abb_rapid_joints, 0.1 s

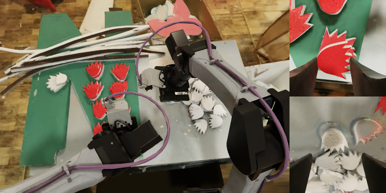R joints 15 116 88 -57 -15 -78, 376 -167 43, 0 27 -96, 100 7 2, 75. L joints -61 98 65 -44 -29 -67, 210 14 64, 52 6 -85, 15 -99 2, 46. Camera 105 -42 700, 36 -2 -93, -7 -100 0
T_ROB_R: MoveAbsJ [15.4,116.4,87.8,-57.2,-14.8,-78.2], vmax, fine, tool0;
T_ROB_R: g_MoveTo 74.9;
T_ROB_L: MoveAbsJ [-61.0,97.7,65.2,-44.5,-29.2,-66.7], vmax, fine, tool0;
T_ROB_L: g_MoveTo 46.3;

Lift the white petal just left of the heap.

T_ROB_R: MoveAbsJ [15.7,116.9,87.5,-57.9,-14.9,-78.9], vmax, fine, tool0;
T_ROB_R: g_MoveTo 75.1;
T_ROB_L: MoveAbsJ [-60.9,97.3,65.2,-44.7,-29.3,-66.7], vmax, fine, tool0;
T_ROB_L: g_MoveTo 39.4;
